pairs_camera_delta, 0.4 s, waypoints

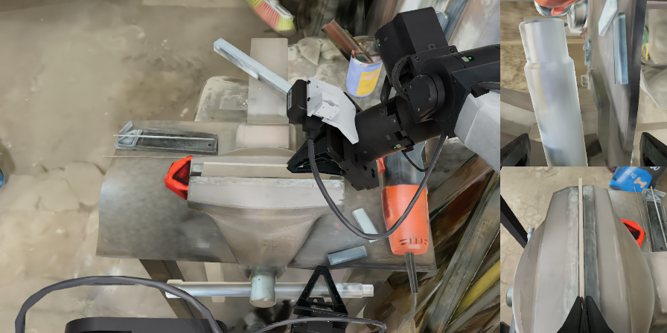R 60 -3 600, -77 33 55, 4 -83 56, 2. L 99 173 687, 16 -77 62, -1 63 78, 73. Camera 716, 0 -54 -84

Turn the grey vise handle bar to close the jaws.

R: position x=+0 y=+0 z=+0 grip=-2 | L: position x=+0 y=+1 z=+1 rotation rx=-0.2 ry=+0.1 rz=+0.2 grip=-5
